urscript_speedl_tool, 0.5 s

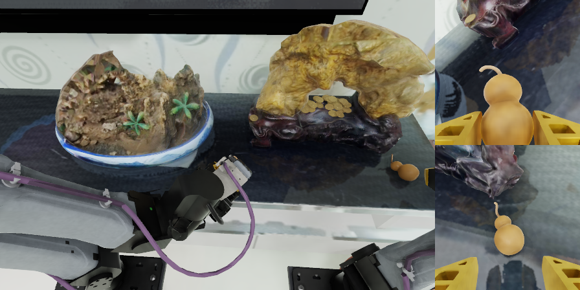R 464 456 280, -16 65 74, 98 2 20, 47. L 8 482 287, 48 45 75, 67 37 -65, 34. Camera 546, -2 78 62, 100 3 0

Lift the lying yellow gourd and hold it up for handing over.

speedl(in_tool([0.001, -0.006, 0.000, 0.01, 0.00, 0.00]), a=5) # right
rq_move(126) # right
speedl(in_tool([0.024, 0.002, 0.011, -0.17, 0.41, 0.57]), a=5) # left
rq_move(180) # left
